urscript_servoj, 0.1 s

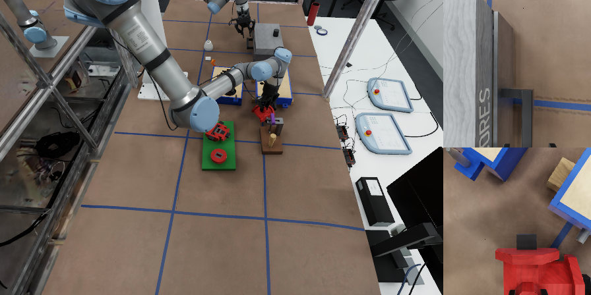R joints 49 -47 76 -96 124 -77, 598 -238 85, -10 -6 -99, 83 55 -12, 29. L joints -47 -96 -107 -111 -110 31, 503 420 116, 24 0 -97, -97 -2 -24, 42. Camera 421 -1147 986, -3 58 -82, 100 6 1
servoj([0.8466, -0.8160, 1.3211, -1.6756, 2.1584, -1.3424]) # right
rq_move(172) # right
servoj([-0.8214, -1.6836, -1.8673, -1.9339, -1.9260, 0.5406]) # left
rq_move(133) # left

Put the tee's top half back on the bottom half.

servoj([0.8320, -0.8866, 1.4204, -1.6899, 2.1442, -1.2175]) # right
rq_move(255) # right
rq_move(134) # left
